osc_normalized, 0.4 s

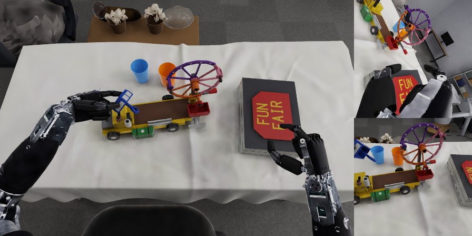R 322 -283 201, 77 60 -22, 51 -38 77, 45, tips 28 7 146, 17 74 142, 2 26 75, -14 30 76, -32 34 79. L 407 117 239, 1 -99 13, 73 -8 -68, 69, tips -16 2 143, -7 93 137, 6 33 70, 22 35 69, 39 39 69. Camera 112 -23 772, 42 0 -91, -1 -100 0

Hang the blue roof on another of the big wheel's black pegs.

[0.000, 0.000, 0.000, 0.000, 0.000, 0.000, -0.01, 0.000, 0.000, 0.000, 0.000, 0.000, 0.000, 0.000, 0.000, 0.000, 0.000, 0.000, 0.000, 0.000, 0.000, 0.000, -0.071, -0.112, 0.041, -0.366, 0.242, 0.023, 0.56, 0.000, 0.000, 0.000, 0.000, 0.000, 0.000, 0.000, 0.000, 0.000, 0.000, 0.000, 0.000, 0.000, 0.000, 0.000]
